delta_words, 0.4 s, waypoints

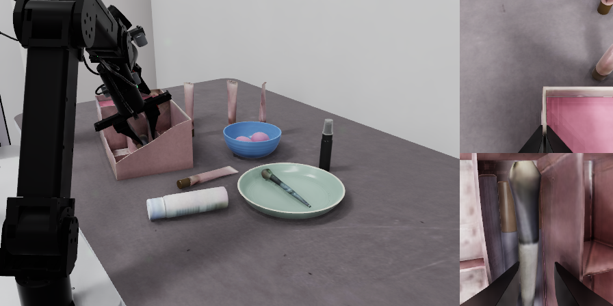R -185 362 901, 24 93 29, 89 -33 31, 24. L -214 304 1086, 59 77 24, 38 0 -92, 2. Camera 415, 0 40 92, 100 0 0

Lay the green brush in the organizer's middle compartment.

R right 10 up 58 near 13 tipaway 0 close 1 L right 0 close 2
